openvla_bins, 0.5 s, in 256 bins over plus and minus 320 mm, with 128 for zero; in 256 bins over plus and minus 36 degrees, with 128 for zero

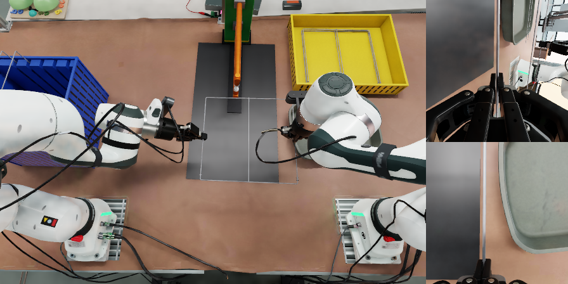R 288 -11 892, 6 33 94, 100 2 -7, 4. L -35 -19 916, 89 18 42, 45 -29 -84, 6. Camera 1041, -3 -33 -94

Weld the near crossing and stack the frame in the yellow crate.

129 129 128 128 128 128 0 128 129 128 127 127 128 0
